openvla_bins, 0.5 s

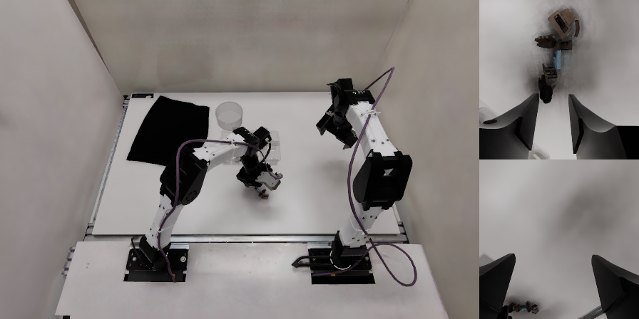R 344 -78 969, 30 23 93, 71 59 -38, 86. L 51 82 1030, 31 68 67, -59 69 -42, 35. Camera 954, -1 -52 -85

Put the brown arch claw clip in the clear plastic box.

128 128 128 128 128 128 254 128 128 128 127 128 127 88
